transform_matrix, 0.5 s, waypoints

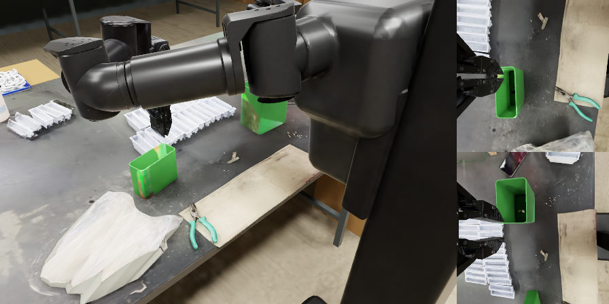R 454 -151 300, 8 10 -99, -5 99 9, 30. L 413 229 177, 1 0 -100, -21 98 0, 7. Camera -404 630 740, 64 -50 -58, -62 -79 0
right matrix: -0.995 -0.053 0.084 0.454 -0.045 0.994 0.095 -0.151 -0.088 0.091 -0.992 0.300; gripper: 0.030
left matrix: -0.978 -0.208 0.005 0.413 -0.208 0.978 -0.004 0.229 -0.004 -0.005 -1.000 0.177; gripper: 0.007

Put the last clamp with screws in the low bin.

right matrix: -0.995 -0.054 0.084 0.454 -0.045 0.994 0.095 -0.151 -0.088 0.091 -0.992 0.301; gripper: 0.031
left matrix: -0.978 -0.209 -0.001 0.404 -0.209 0.978 -0.001 0.258 0.001 -0.001 -1.000 0.097; gripper: 0.000
